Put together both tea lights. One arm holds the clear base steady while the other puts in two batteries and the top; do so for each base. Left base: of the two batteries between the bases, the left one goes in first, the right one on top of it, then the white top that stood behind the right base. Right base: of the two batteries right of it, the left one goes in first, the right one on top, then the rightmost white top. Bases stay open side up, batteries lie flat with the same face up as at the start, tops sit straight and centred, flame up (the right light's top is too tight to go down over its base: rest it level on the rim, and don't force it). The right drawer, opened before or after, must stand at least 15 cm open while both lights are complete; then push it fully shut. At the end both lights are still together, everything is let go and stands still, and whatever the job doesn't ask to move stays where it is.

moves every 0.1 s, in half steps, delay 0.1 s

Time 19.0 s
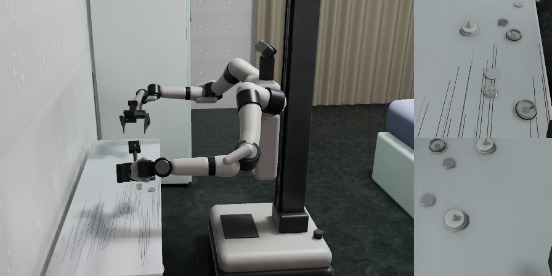C520 R414680750503565424400500496089e504644799 L430684648481545587598500521089e530653617

B505501499
hold
hold
hold
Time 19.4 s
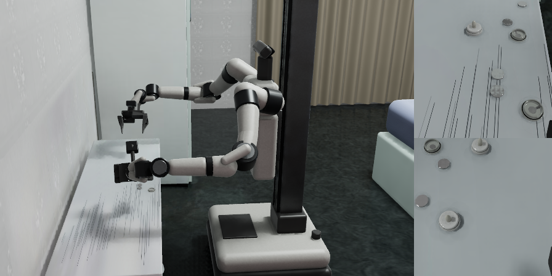C520 R412680749503565424400500496089e502644799 L429684648481545587598500521089e529653617

hold
R504504474500500500460 L515512509500504498460
R511512449500500500460 L530526519500508498460
R519518429500498500460 L544540526500510498464
R519524427500498500474 L547546530500512498484
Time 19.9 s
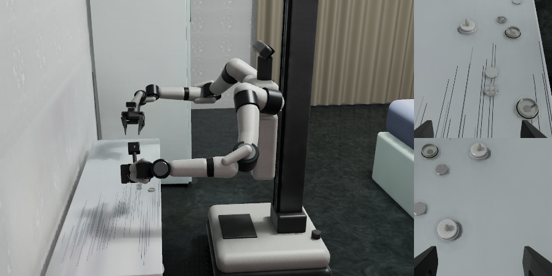C520 R413681744502565424400499497047e502645798 L431686650484545588598500518048e530654616

R516522431500500500490 L542540526500510500500e519496492
R516518431e495504489 L540536524500510500500e517492491
R516518429e493504487 L538532522500510500500
R516518429 L536532523500510500500
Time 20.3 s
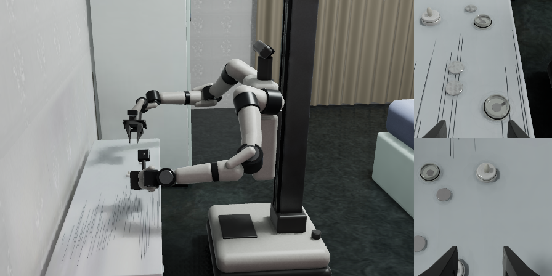C520 R417687731502565424400500497029e502647797 L439695655491545589599500511038e534655615

R513510425 L534532523500510500500
R515514425 L532530519498508498500
R517516425 L527524514498506500500e509492495
R515514425502498500500 L513518515e498492500
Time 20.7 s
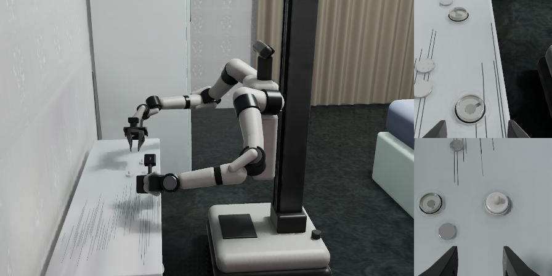C520 R419690717502565424400500497029e501650793 L445701659495545589600500505038e536657615

R517516423 L499516514
R517514423 L485508511
R513508425 L487508509
R513512425 L491510509
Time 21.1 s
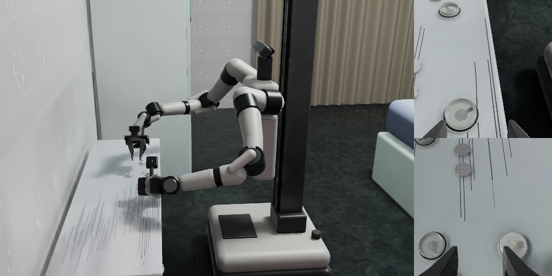C520 R423695703503566425400501496029e498654787 L446704662497545589600500504038e536657616

R515514425 L493510509
R515512425 L493506507
R512518429 L495502506
R512516433502500500500 L496502502e490488499
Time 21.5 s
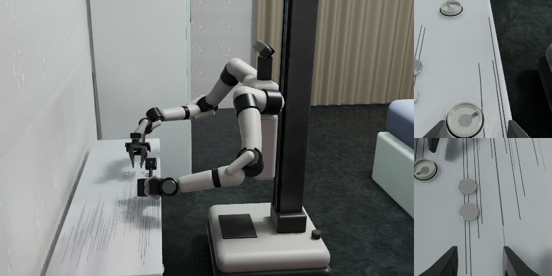C520 R426698689503565424400500495029e496657780 L445706664497544589600500504038e534659617

R511510443 Le490484497
R508508455 L496498498
R505506464 L497494494
R504506476 L496494496
